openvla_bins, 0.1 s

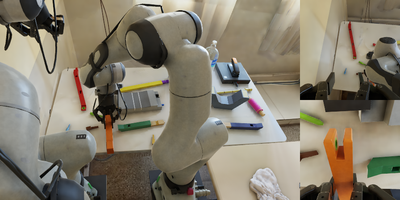R -203 127 1049, 3 95 32, 98 -8 16, 31. L -325 -195 675, -15 29 94, 98 -11 19, 48. Camera 922, 7 -67 -74

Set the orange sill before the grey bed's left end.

128 129 130 127 128 128 0 128 128 128 128 128 128 138
